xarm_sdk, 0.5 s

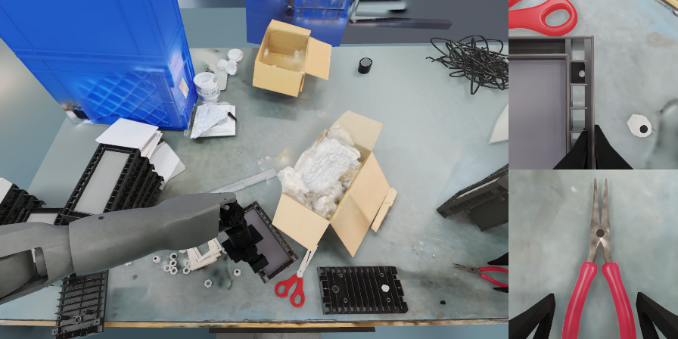R 306 -654 15, 12 50 -86, 97 -23 0, 70. L 332 80 48, -36 -25 -90, -57 82 0, 5. Base. Head 0 58. Camera 160 62 819, 53 1 -85, 2 -100 0
right.set_servo_cartesian([305.9, -654.1, 14.7, 180.0, -30.9, 76.6])
right.set_gripper_position(661)
left.set_servo_cartesian([332.1, 80.1, 48.3, 179.8, -25.8, -144.9])
left.set_gripper_position(50)
base.move(0.0, 0.0, 0.0)
head.move(0.0, 58.2)

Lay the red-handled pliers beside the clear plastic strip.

right.set_servo_cartesian([305.4, -654.3, 15.6, 180.1, -31.2, 76.7])
right.set_gripper_position(447)
left.set_gripper_position(229)
